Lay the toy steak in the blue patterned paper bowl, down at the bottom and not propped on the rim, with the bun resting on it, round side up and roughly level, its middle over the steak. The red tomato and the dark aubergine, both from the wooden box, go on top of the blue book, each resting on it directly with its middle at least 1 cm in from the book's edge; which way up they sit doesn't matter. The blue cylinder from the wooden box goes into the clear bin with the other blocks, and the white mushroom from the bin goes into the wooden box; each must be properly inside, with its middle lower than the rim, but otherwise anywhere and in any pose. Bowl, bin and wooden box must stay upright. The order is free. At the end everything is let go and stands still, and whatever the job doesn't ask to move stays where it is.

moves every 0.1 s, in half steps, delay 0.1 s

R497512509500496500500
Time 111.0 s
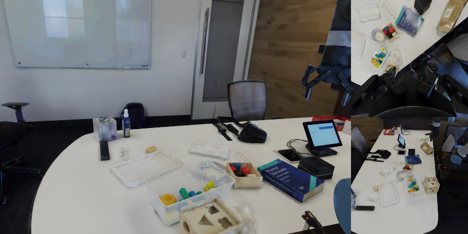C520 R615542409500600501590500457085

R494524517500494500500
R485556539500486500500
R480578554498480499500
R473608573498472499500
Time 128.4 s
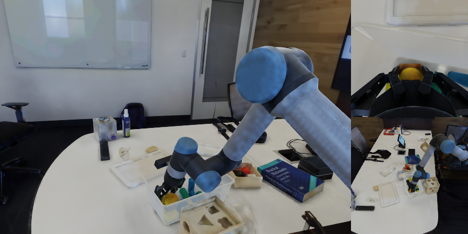C520 R498658439477595522576503565064

R496388511
R495368513
R509358527502508501490
R523364536502516501490
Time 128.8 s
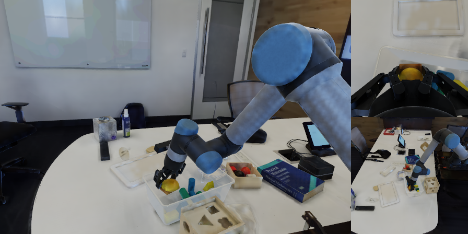C520 R498637441477595522576503565064

R552394560502532501490
R573420574500540500490
R598458592500552500490
R609478598502558501490
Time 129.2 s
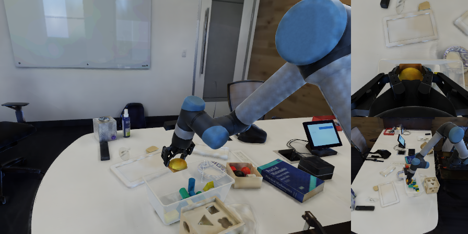C520 R510622453484595527589502545064

R616492603502562501490
R616494603502562501490
R614496600500562500490
R614498600502562501490
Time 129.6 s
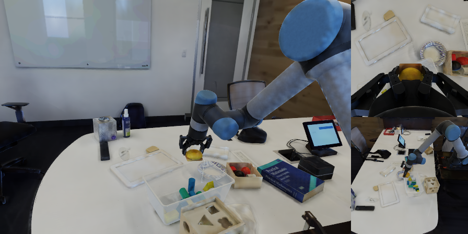C520 R531622471496595532600502507064

R615504598500560500490
R613514597500560500490
R595544582500552500490
R579568570502542501490
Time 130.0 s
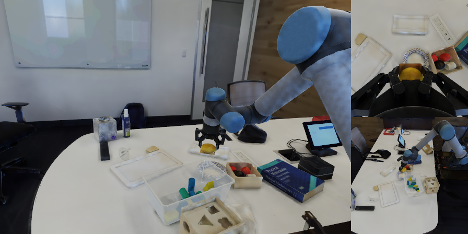C520 R551624488508595531595502470064

R548584543500526500490
R530584528500516500490
R511564510
R506544507
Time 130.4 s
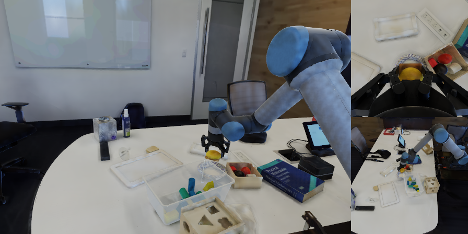C520 R558639494512595530591502458064

R501518503
R501508503
hold
hold
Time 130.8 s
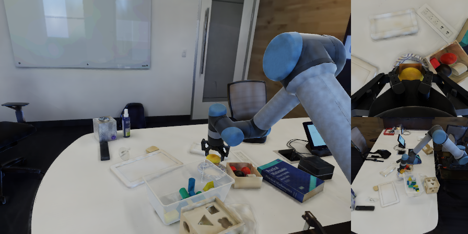C520 R558642494512595530591502458064

hold
R501510503
R501520503
R501546503
R499562502
R500564500
